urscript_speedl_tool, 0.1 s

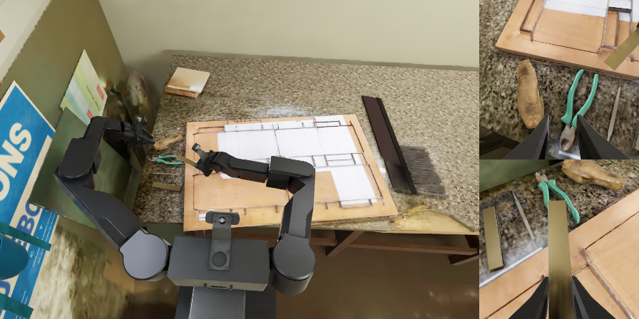R -161 999 647, -65 68 35, 49 2 87, 23. L -374 950 743, 67 70 23, 32 1 -95, 27. Camera 1088, 2 83 56, 100 -2 0

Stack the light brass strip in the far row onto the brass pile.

speedl(in_tool([0.039, -0.139, 0.063, 0.22, 0.00, -0.18]), a=5) # right
rq_move(226) # right
speedl(in_tool([0.000, 0.000, 0.000, 0.00, 0.00, 0.00]), a=5) # left
rq_move(183) # left
